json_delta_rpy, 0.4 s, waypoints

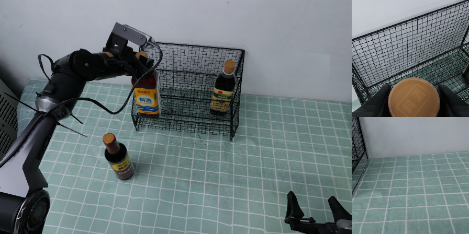R 183 -290 163, 97 2 -24, 0 -100 -7, 100. L 457 171 333, 73 -39 -56, -47 -88 -1, 34. Camera -6 36 780, 54 6 -84, 10 -99 0

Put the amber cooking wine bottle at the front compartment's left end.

{"right": {"position": {"x": 0.0, "y": 0.0, "z": 0.1}}, "left": {"position": {"x": -4.1, "y": -3.0, "z": -43.3}, "rotation": {"roll": -0.5, "pitch": -0.7, "yaw": -0.1}, "grip": 0.00}}
